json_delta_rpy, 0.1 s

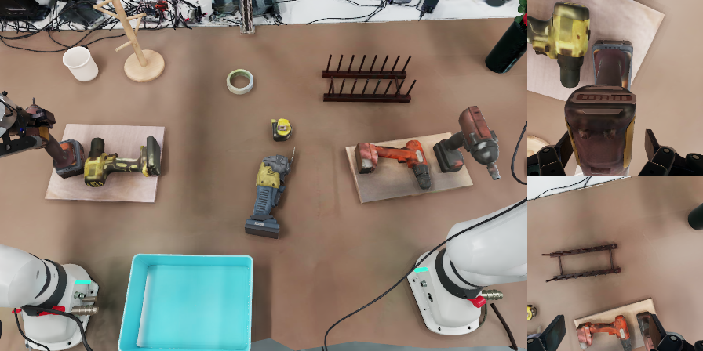R 608 -568 495, 8 5 -100, -17 -98 -6, 88. L 405 580 222, 36 11 -93, -28 96 0, 75. Camera -155 -28 1072, 42 -1 -91, -4 -100 -1

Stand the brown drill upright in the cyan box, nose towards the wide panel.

{"left": {"rotation": {"roll": -0.1, "pitch": -0.1, "yaw": 0.3}, "grip": 0.39}}
